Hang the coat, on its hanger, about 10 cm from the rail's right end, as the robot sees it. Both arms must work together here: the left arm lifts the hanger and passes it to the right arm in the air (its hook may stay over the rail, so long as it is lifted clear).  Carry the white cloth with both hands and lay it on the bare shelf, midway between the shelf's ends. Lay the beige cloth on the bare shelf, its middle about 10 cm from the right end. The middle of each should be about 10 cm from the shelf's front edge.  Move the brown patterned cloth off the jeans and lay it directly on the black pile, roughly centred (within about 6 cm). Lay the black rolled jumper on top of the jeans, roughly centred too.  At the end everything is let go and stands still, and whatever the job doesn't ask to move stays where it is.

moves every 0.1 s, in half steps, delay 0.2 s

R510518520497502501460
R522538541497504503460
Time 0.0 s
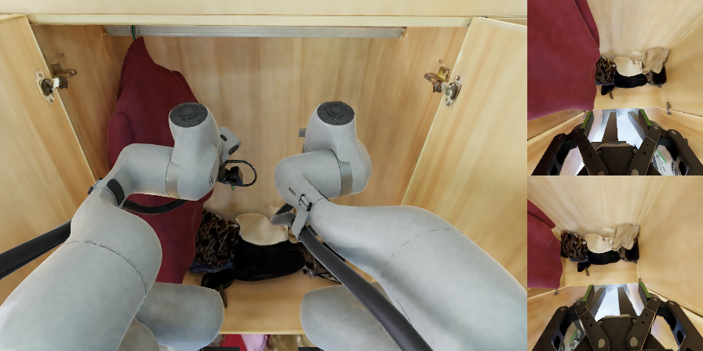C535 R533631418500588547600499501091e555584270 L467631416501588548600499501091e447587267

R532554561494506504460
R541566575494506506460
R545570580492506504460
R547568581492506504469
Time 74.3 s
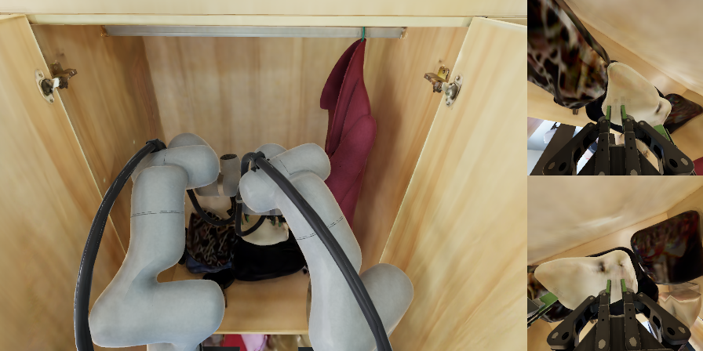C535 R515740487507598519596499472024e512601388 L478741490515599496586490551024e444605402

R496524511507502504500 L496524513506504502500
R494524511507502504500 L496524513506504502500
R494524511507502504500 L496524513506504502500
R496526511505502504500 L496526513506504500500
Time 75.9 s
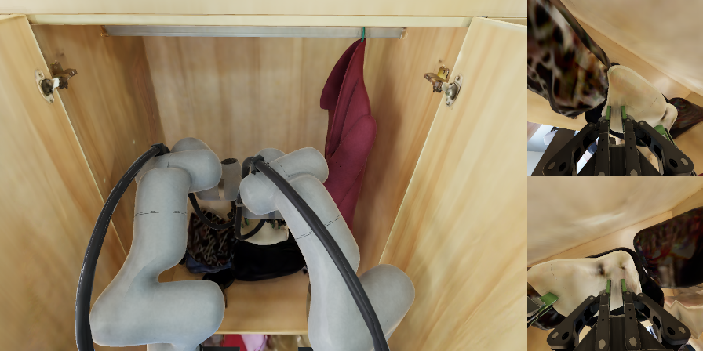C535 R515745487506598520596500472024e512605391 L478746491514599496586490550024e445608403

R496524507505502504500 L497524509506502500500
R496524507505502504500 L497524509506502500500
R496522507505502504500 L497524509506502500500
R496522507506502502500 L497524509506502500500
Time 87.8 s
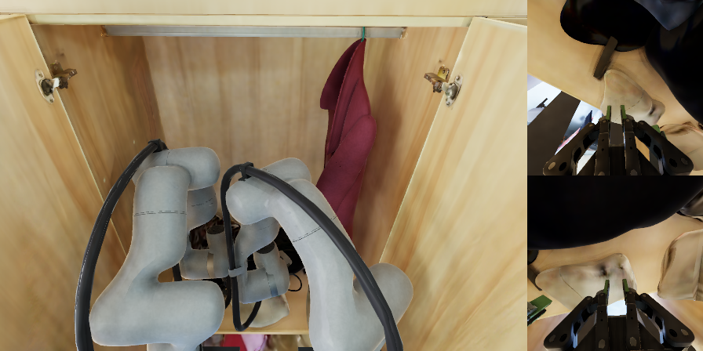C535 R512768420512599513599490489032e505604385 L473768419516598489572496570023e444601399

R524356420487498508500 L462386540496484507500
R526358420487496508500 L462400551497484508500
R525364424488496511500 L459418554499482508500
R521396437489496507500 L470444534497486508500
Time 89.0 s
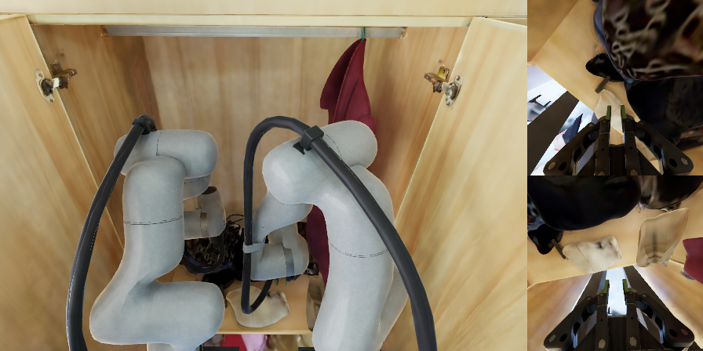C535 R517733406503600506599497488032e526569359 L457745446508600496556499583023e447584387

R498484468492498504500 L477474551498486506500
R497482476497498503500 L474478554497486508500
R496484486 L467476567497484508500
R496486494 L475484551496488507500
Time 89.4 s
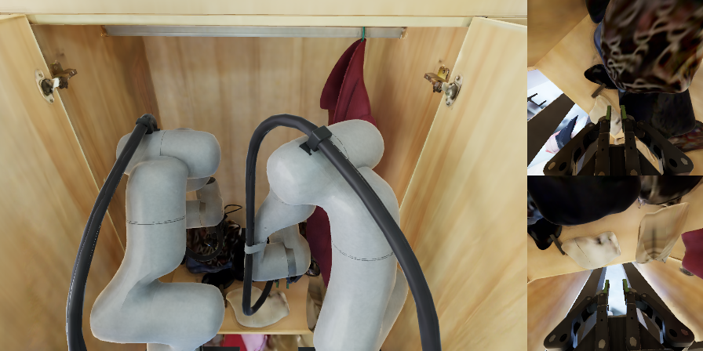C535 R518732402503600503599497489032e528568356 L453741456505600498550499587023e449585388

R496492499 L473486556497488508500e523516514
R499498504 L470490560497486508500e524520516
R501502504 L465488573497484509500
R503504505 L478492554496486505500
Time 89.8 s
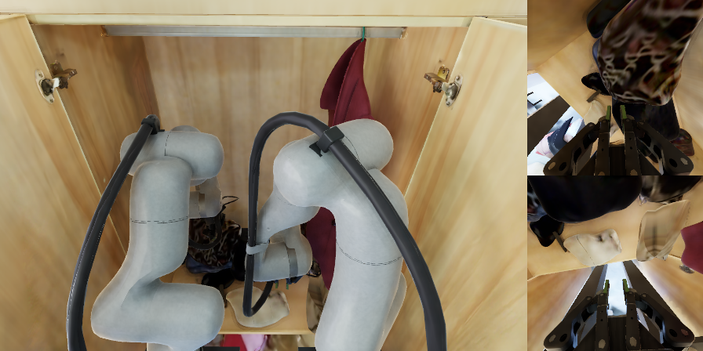C535 R517730401502600504599499489032e530566354 L448738466501600500545499590023e450586389

R503506505 L477498558496488505500
R503506505 L471504562497488503500
R501506504 L467508567497488503500
R501506504 L473508556497490503500
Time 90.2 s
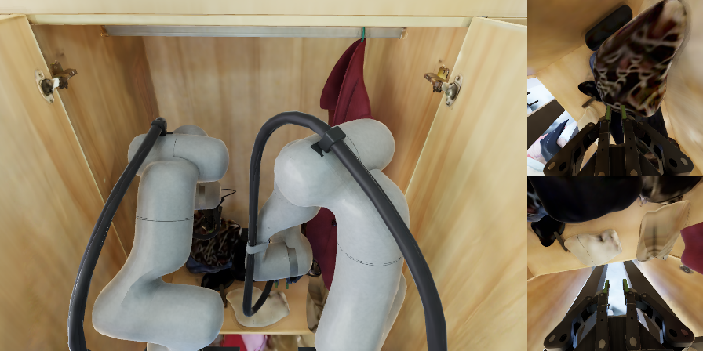C535 R517730401502600504599499490032e530566354 L444737476498600502540499592023e452590392

R501506504 L478514547496492501500
R501506504 L480518540496494501500
R501504504 L482518534494496500500
R501504504 L482516530494496498500
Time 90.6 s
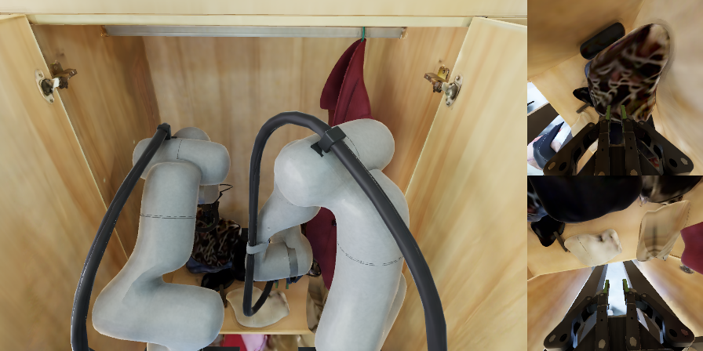C535 R517730401502600504599499490032e530566354 L440738484496600503537499593023e452595396

R498502506e485504499 L486514525494496498500
R498502506e486504497 L485512518494496498500
R497500503 L489508515494496498500
L490508511495498496500
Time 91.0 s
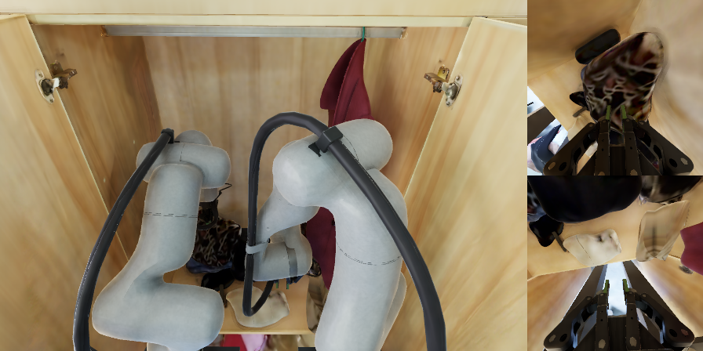C535 R517730402502600504599498490032e529566354 L438741490495600503536499593023e452600399

L490506511495498496500
L489506509495498496500
L492504504495498496500
L496502499493498496500
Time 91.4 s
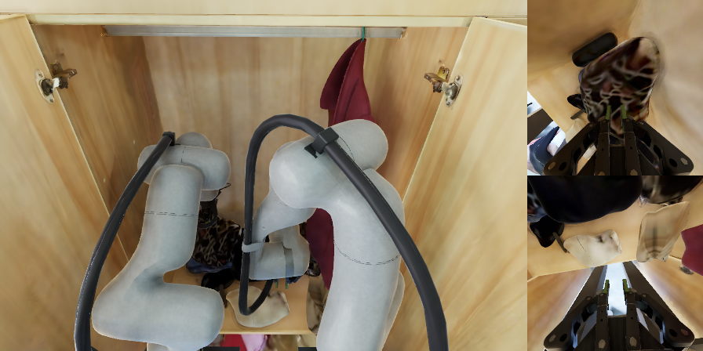C535 R517730402502600504599498490032e528567354 L436742492495600503536499593023e451602400

L497500495493498496500
L500498494493498496500
L500496494495498496500
L499496491495498496500
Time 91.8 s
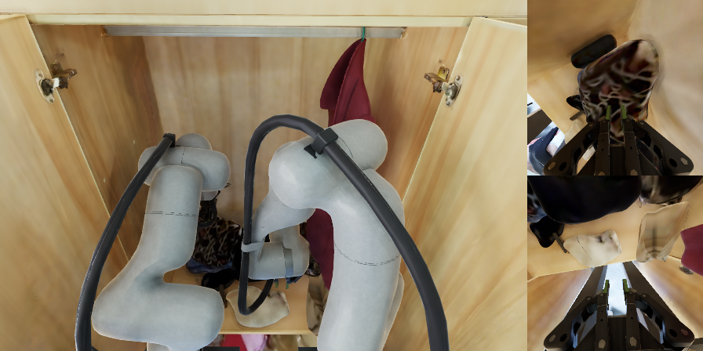C535 R517730402502600504599498489032e528567354 L436742493495600502536500593023e451603401

L500498494
L500498494
L503498497
L505498497
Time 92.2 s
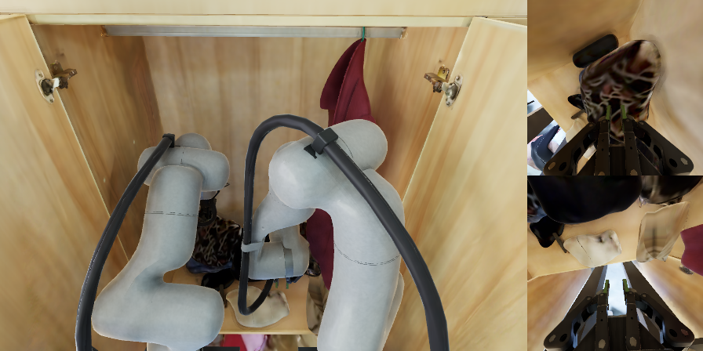C535 R517730402502600504599498489032e528567354 L435742492496600500535501594023e450603401

L504498499
L504498499
hold
hold
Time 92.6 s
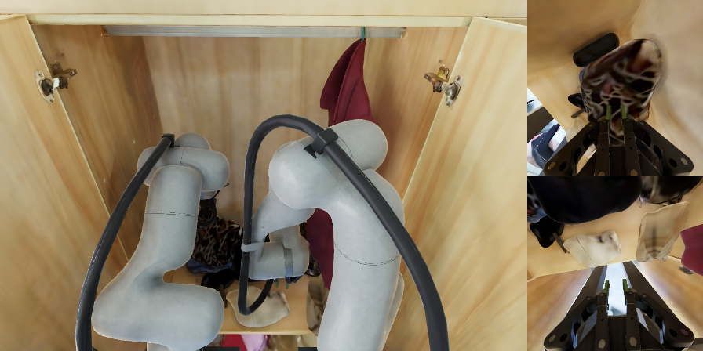C535 R517730402502600504599498489032e528567354 L436742492496600500535501594023e450603401

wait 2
L499516496
L501534492
L501534492
L500544494
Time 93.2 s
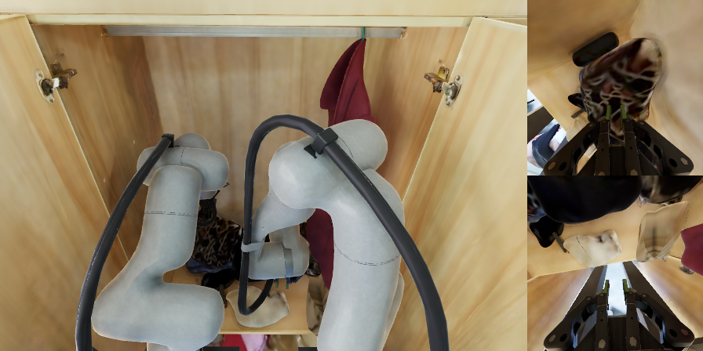C535 R517730402502600504599498489032e528567354 L436743492497600500535501594023e450604401

L498546499
L498546506
L497538509
L497536514506500502500
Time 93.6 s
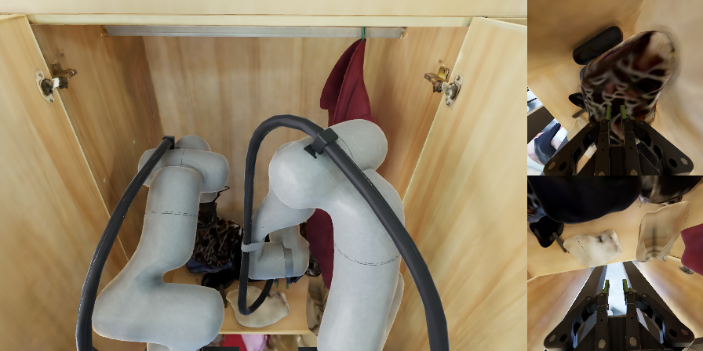C535 R517730402502600504599498489032e528567354 L436748489497600497535503594023e450606402

L497532516506500502500
L497532516506500502500
L497532516506500502500
L497534516508500503500
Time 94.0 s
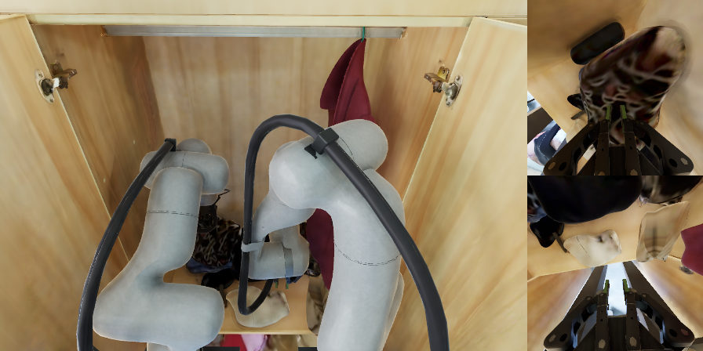C535 R517730402502600504599498489032e528567354 L436751489497600497535504594023e450608403

L497532516508500503500
L497528514506500500500
L497524514506500500500
L497522514506500502500
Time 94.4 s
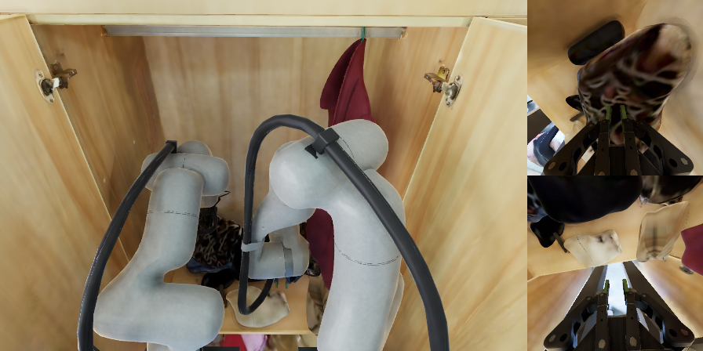C535 R517730402502600504599498489032e528566354 L436753489497600497535504594023e450610404

L497522514506500502500
L497522514506500502500
L497522514506500502500
L498522512506500502500
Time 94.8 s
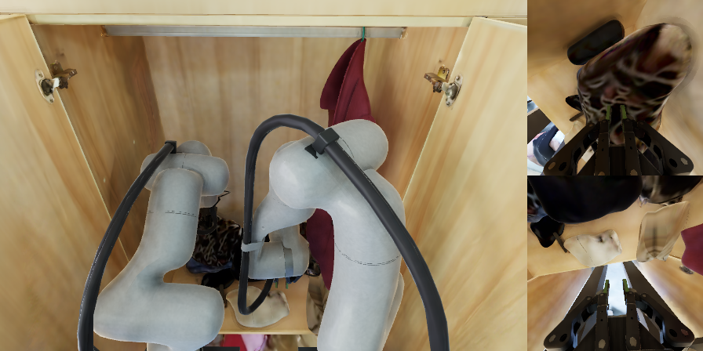C535 R517730402502600504599498489032e528566354 L436753489498600497535503594023e449610404

L498520512506500502500
L498520512506500502500
L498520512506500502500
L498520512506500502500
L498520512506500502500
L498520512506500502477
L498520512506500502477
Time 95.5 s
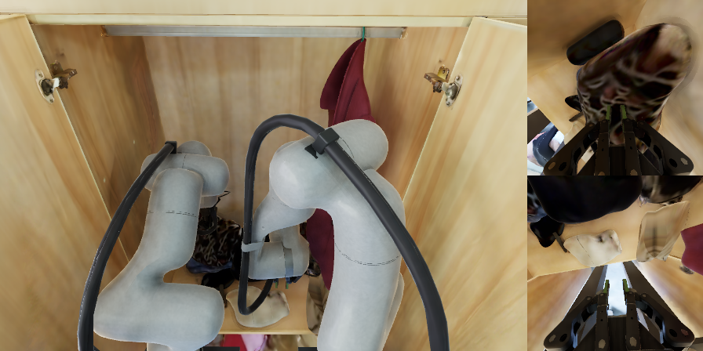C535 R517730402502600504599498489032e528566354 L436753489498600497535503594023e450610404

L497520509506500502479
L496524505504500501488
L497522503503500503490
L497520503503500503490
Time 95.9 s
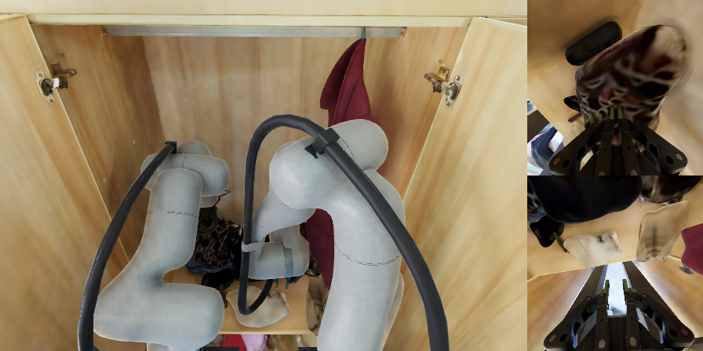C535 R517730402502600504599498489032e528566354 L437753490498600498535502594010e450610404

L497520503503500503490
L497518503
L497518503
L497518503
L497518503
L497518503
L497518503
L497518503
L497518503
L497518503
L497518503
L497518503
L497518503
L497486501
L500452500
L500420500
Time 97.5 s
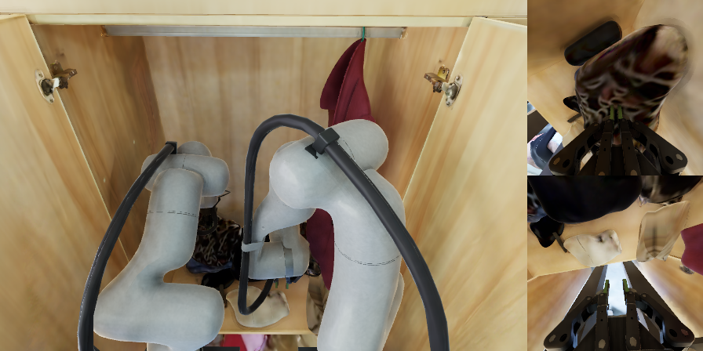C535 R517730402502600504599498489032e528566354 L436753491498600499535502594010e450610404

L501390496
L503368491
L503354486
L504350480
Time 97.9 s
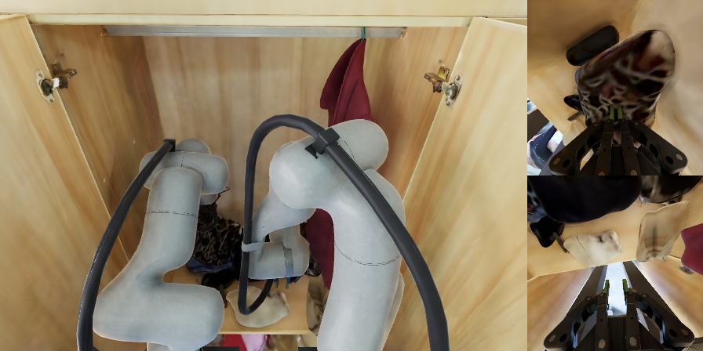C535 R517730402502600504599498489032e528566354 L437746493498600501535500594010e450605402

L504350474
L516354470e531404432
L527360463496500505490e534408429
L550380458497500503490
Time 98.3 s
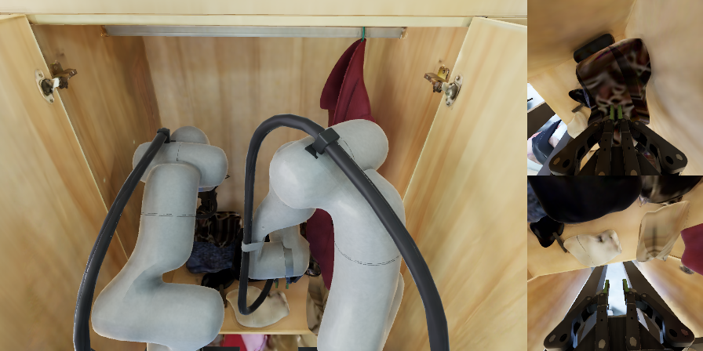C535 R517730402502600504599498489032e528566354 L438729494499600501535499594010e451596396

L570400454496498499490
L580416451497496497490
L584436450497494495490
L588450451497494495491
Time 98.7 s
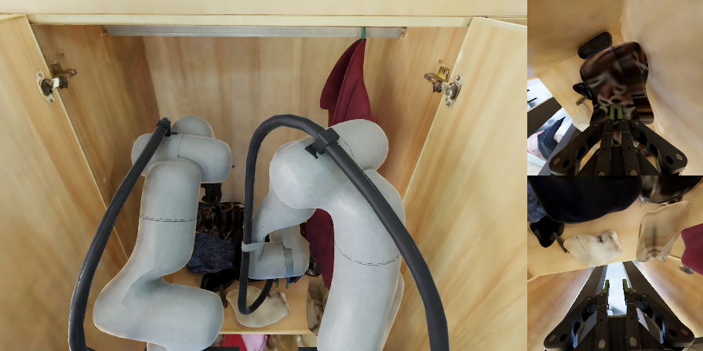C535 R517730402502600504599498489032e528566354 L449716491499600501537499593010e455588390

L592458452497492495491
L568464459497494497490
L569466462499494497491
L573466463499494496490
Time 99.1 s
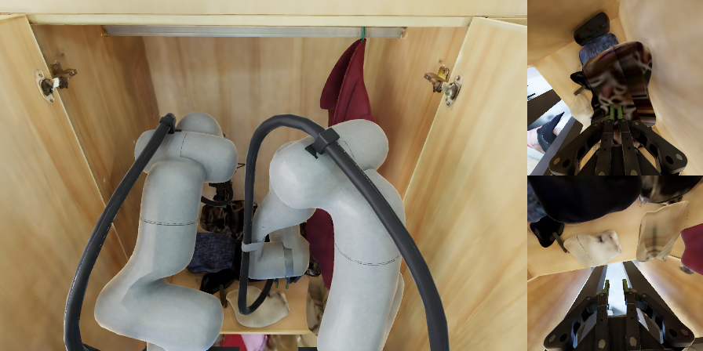C535 R517730402502600504599498489032e528566354 L461714488502600500537499593010e458585388

L584464463499494496490
L568464468499494496490
L571464469501494496490
L574464468501494496490
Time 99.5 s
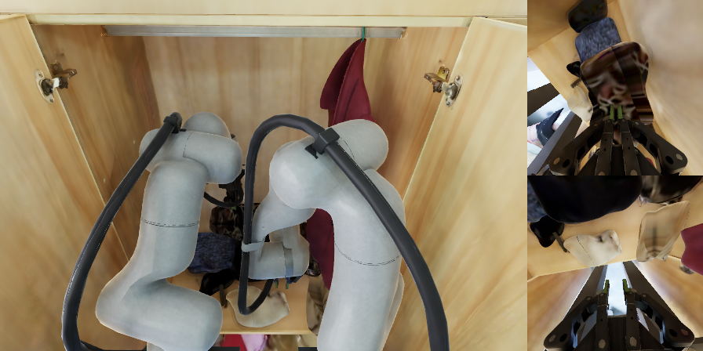C535 R517730402502600504599498489032e528566354 L472714486504600499537499593010e461585386

L585464467502492494490
L567466470501494496490
L571468471501494496490e526476466
L573472471501494496490e527478469
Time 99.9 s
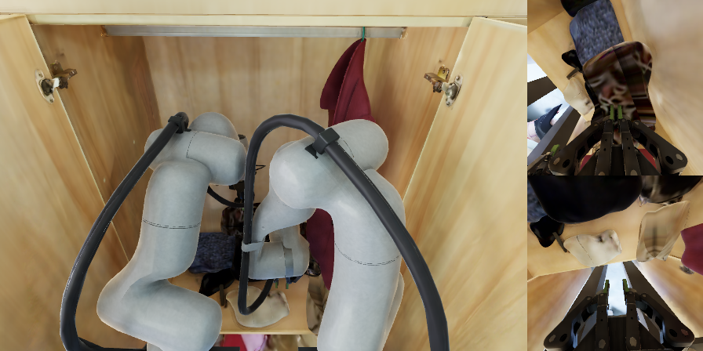C535 R517730402502600504599498489032e528566354 L484714483507600499537499593010e464584385

L580472469502494494490
L561474476503494497490
L549488480503494499490
L537500485504492499490
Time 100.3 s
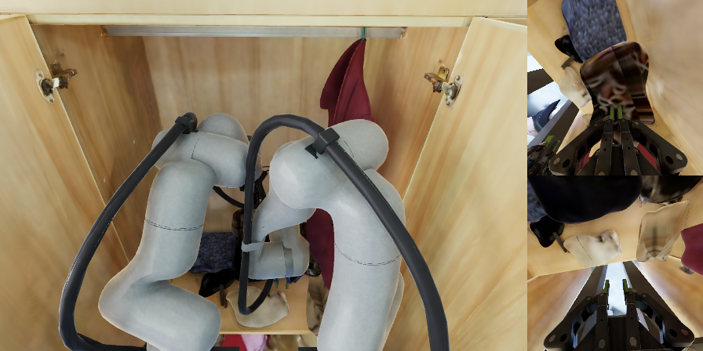C535 R517730402502600504599498489032e528566354 L496713480510599498537498593010e468584384

L531510489504492499490
L527512490504494499490
L519512494504494501490
L512510496504494501490
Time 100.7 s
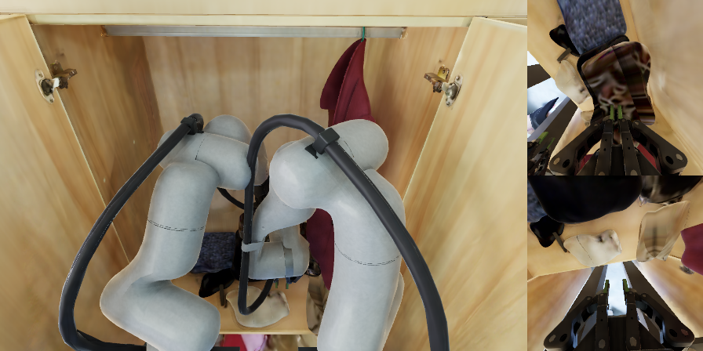C535 R517730402502600504599498489032e528566354 L501716478511599498536498593010e470585384

L507506498504494501490
L508510496502494501490
L508512496
L508514496
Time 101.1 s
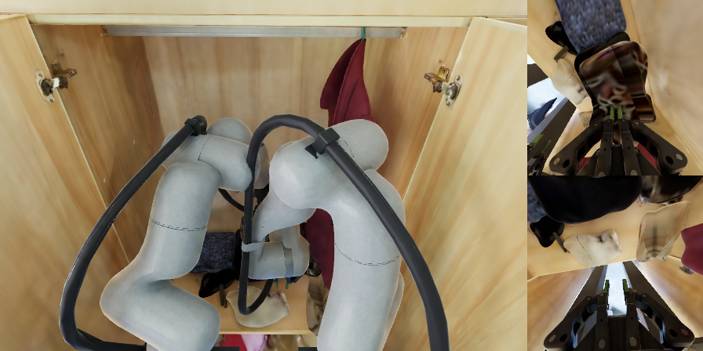C535 R517730402502600504599498489032e528566354 L502719478511599499536497593010e471586385

L508516496
L507510498
L507504498
L504500499
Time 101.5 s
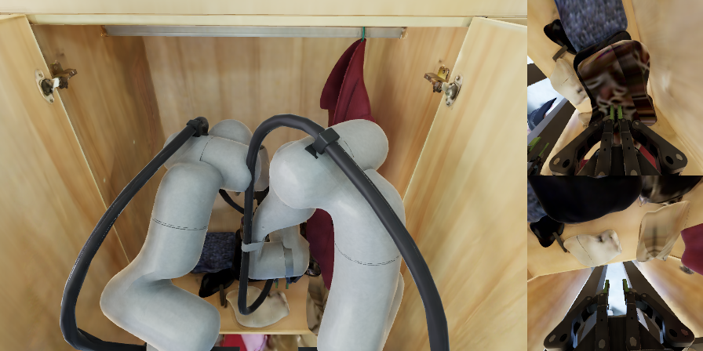C535 R517730402502600504599498489032e528566354 L503721478511599499536497593010e471587385

hold
hold
hold
hold
hold
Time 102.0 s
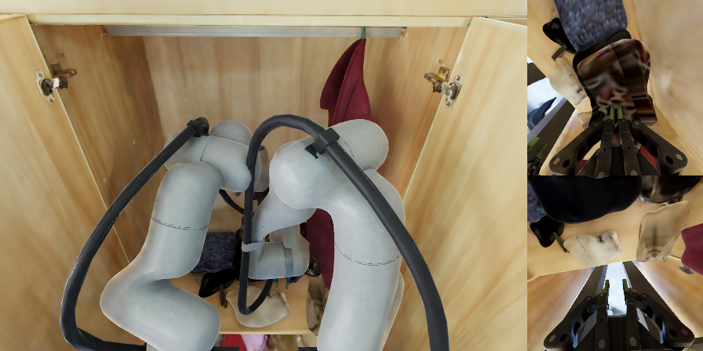C535 R517730402502600504599498489032e528566354 L503721478511599499535497594010e472587386

hold
hold
L497498497
L497498497
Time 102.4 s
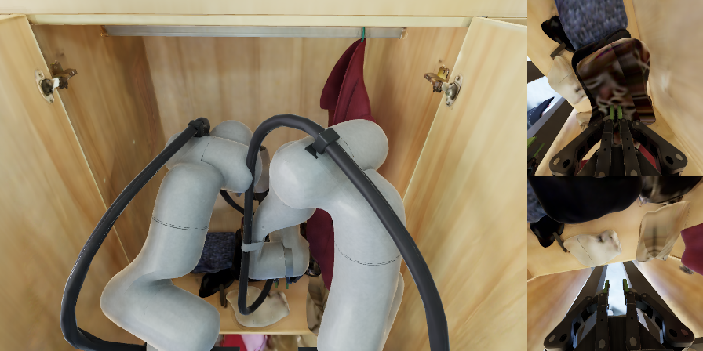C535 R517730402502600504599498489032e528566354 L504721478511599500534496594010e472587386

L494498498
L494498498
L494498498
L494498498
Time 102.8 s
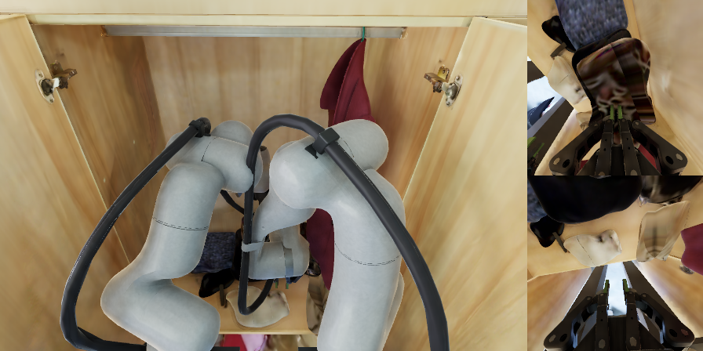C535 R517730402502600504599498489032e528566354 L504722478511599500533497594010e472587385

L496498501
L496496499
L498496499
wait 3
L500498500500502500520
L500498500500502500520
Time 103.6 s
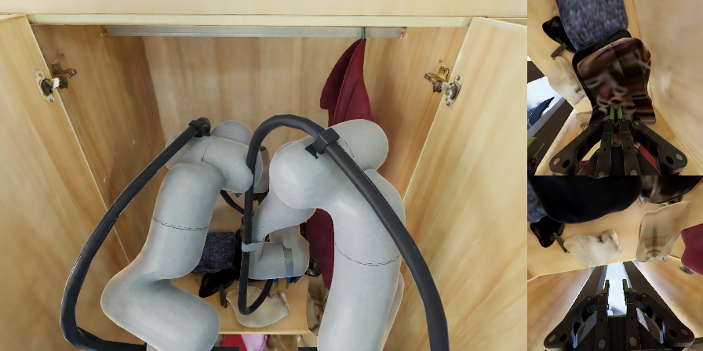C535 R517730402502600504599498489032e528566354 L503721478511599500533497594010e472587385

L500500500500502500520
L500500500500502500512
hold
hold
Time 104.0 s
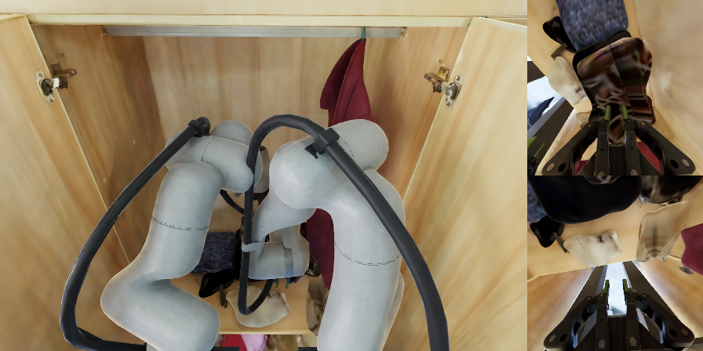C535 R517730402502600504599498489032e528566354 L503721478511599500533496594030e472587385

hold
hold
hold
hold
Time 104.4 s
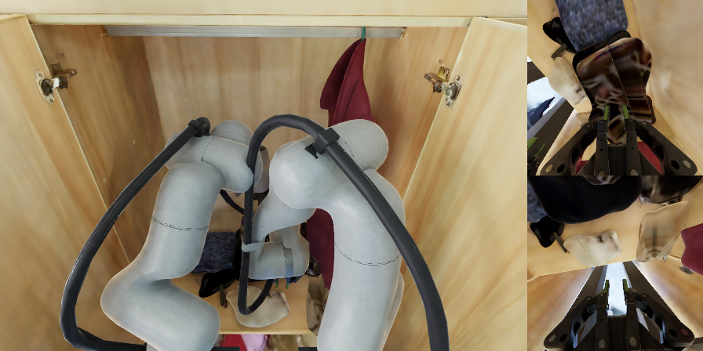C535 R517730402502600504599498489032e528566354 L503721478511599500534496594030e472587385

hold
hold
hold
hold
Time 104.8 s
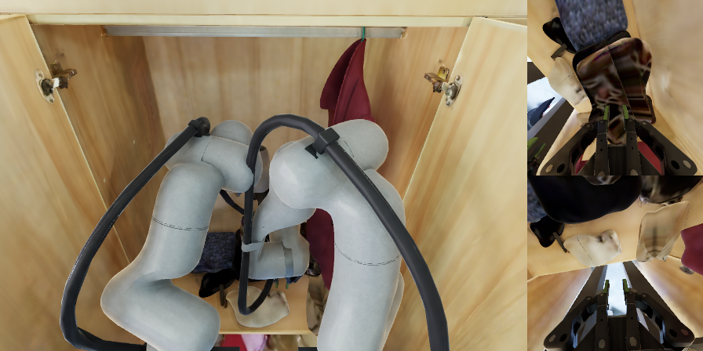C535 R517730402502600504599498489032e528566354 L503721478511599500534496594030e472587385

L492458499
L483416501
L456402500500510506500
L425402496498520512500
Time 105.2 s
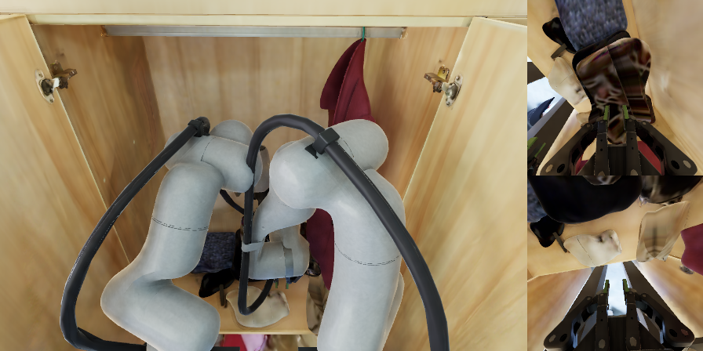C535 R517730402502600504599498489032e528566354 L503718479511599501534495594030e471585384

L399434492496528518500
L393466492496530520500
L399490492496528520500
L429500491495520515500
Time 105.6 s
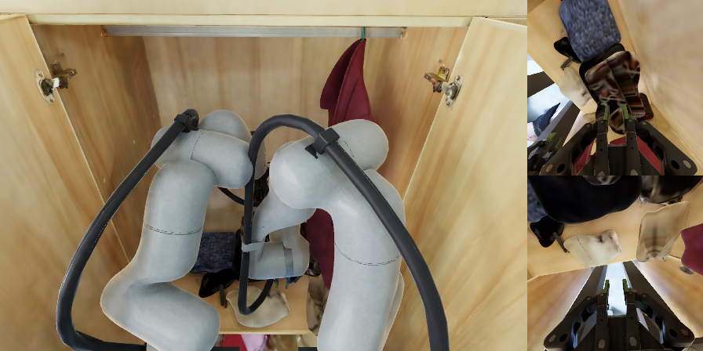C535 R517730402502600504599498489032e528566354 L493706480506600502544496589030e468580380

L444502492494516513500
L452500493494516511500
L451498494496514511500
L451498494497512509500
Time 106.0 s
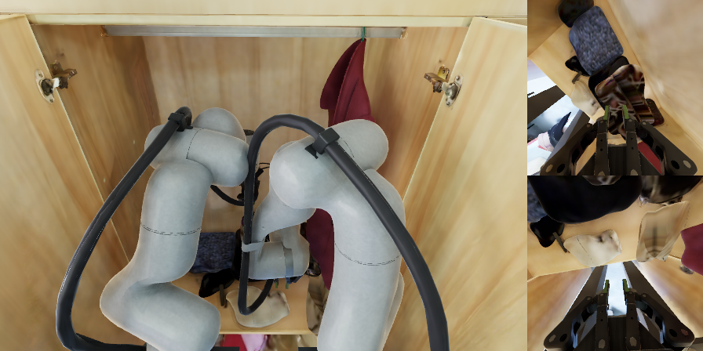C535 R517730402502600504599498489032e528566354 L484706480500600501553499585030e466579379

L456496494497510509500
L460496495497510508500
L463494496497508508500
L466494495497508508500
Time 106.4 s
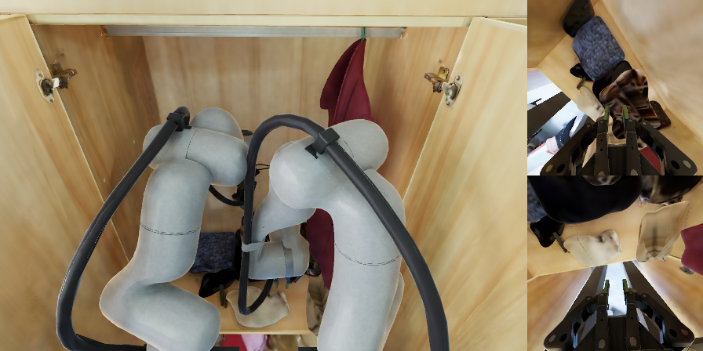C535 R517730402502600504599498489032e528566354 L479707481497600501558501582030e465579380

L466494495497508508500
L470496494497506508500
L476496496496504505500
L480496496
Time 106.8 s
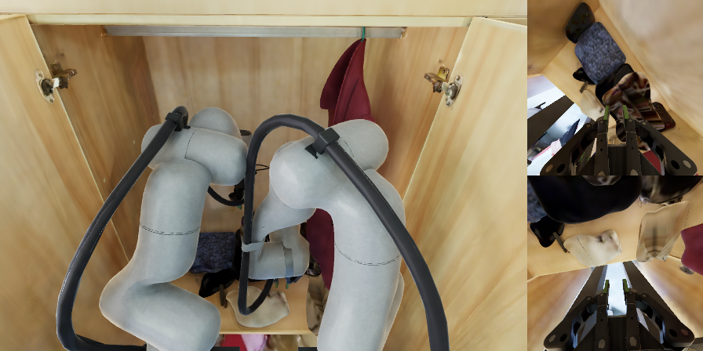C535 R517730402502600504599498489032e528566354 L476707481495600501561502580030e465579379

L485496495
L485496495
L487496496
L487496496
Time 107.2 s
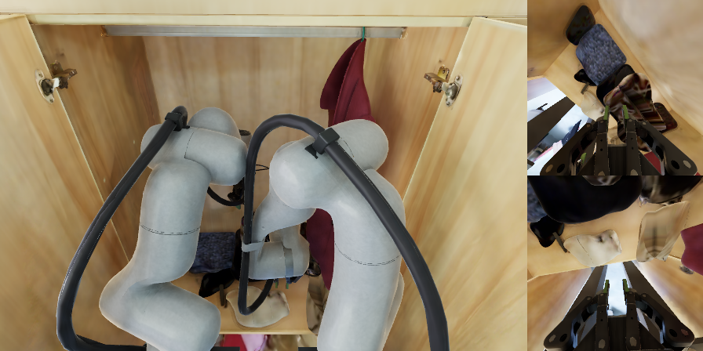C535 R517730402502600504599498489032e528566354 L476707481495600501561502579030e465579379

L487496496
L491494497
L496496499
hold
hold
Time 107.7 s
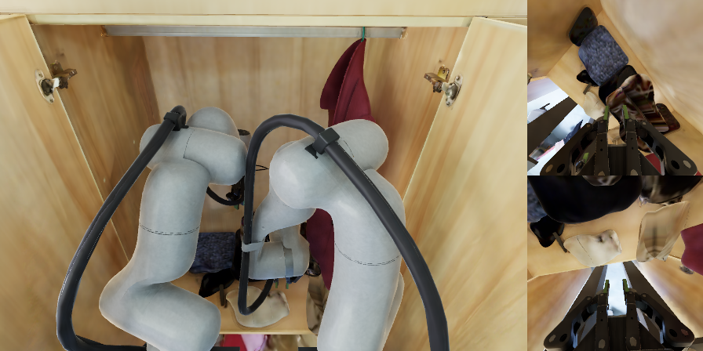C535 R517730402502600504599498489032e528566354 L474706480493600500561504579030e464579379

hold
hold
hold
hold
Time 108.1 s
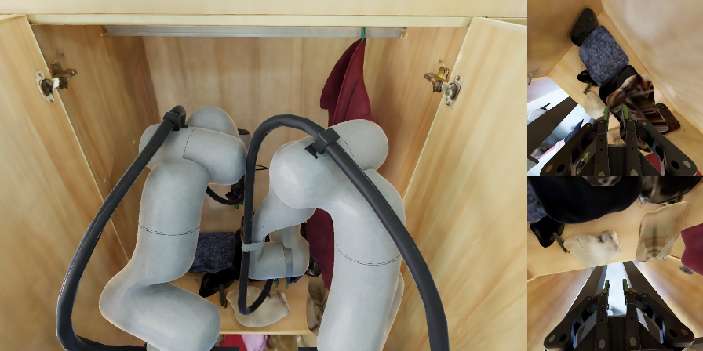C535 R517730402502600504599498489032e528566354 L474706480493600500562504579030e464579379

hold
hold
hold
hold
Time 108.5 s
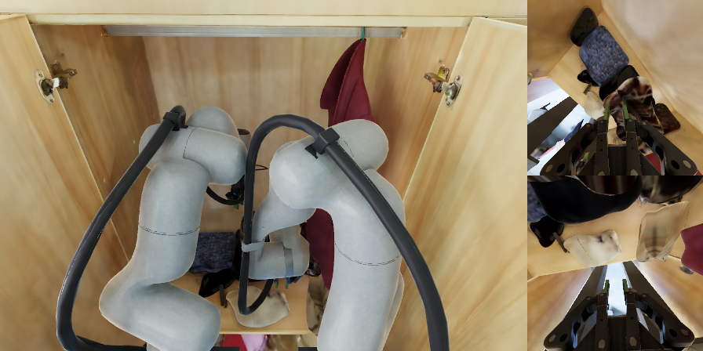C535 R517730402502600504599498489032e528566354 L474706480493600500562504579030e464579379

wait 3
L497506503499502502500e503504505
L482522511501506503500e504512514
L456544519500516506500e508526528
L424572532499526510500e510544546
L393598544499536515500e513562561
